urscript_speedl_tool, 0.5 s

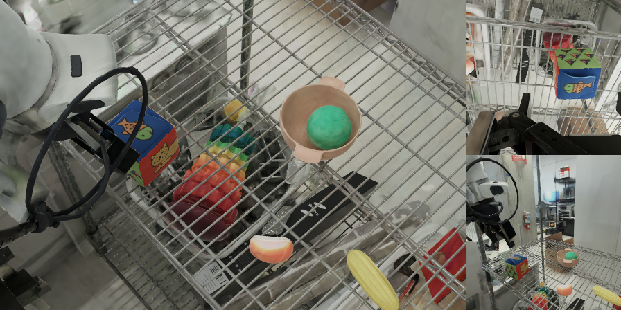R -157 653 403, 19 95 27, -78 -2 63, 88. Camera 842, 0 86 50, 100 0 0

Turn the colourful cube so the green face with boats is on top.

speedl(in_tool([-0.015, 0.048, 0.087, 0.03, -0.10, -0.02]), a=5)
rq_move(0)
